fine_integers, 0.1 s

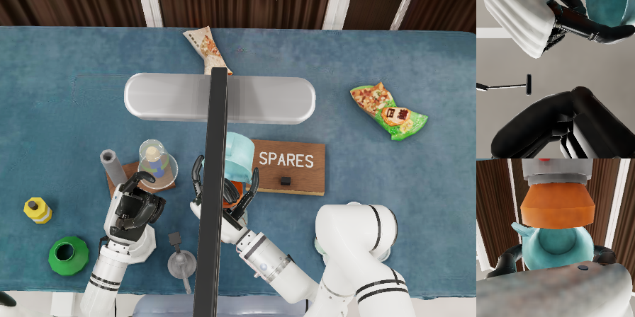R 414 -2 284, 97 -25 1, 25 97 1, 94, tips -2 77 138, -10 161 145, -18 70 92, -34 75 80, -51 77 69. L 350 136 306, 1 -50 87, 100 2 0, 40, tips -1 94 123, 16 130 147, 20 69 88, 37 74 78, 53 77 69. Camera 7 -18 1209, 42 0 -91, 0 -100 0
41442,-242,28423,2072,15525,-1940,9416,-191,7696,13844,-1010,16056,14491,-1792,6955,9239,-3436,7474,8033,-5052,7704,6919,35016,13562,30572,4064,4135,-15112,3961,-68,9418,12282,1650,12956,14670,2046,6879,8752,3707,7367,7775,5311,7747,6904

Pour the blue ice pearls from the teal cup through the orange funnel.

41131,-136,28455,1952,14984,-1883,7769,-191,7695,13844,-1014,16033,14498,-1792,6955,9239,-3436,7474,8033,-5052,7704,6919,35027,13557,30577,4054,4133,-15120,4505,-74,9442,12253,1651,12891,14662,2046,6878,8752,3707,7367,7774,5310,7747,6902
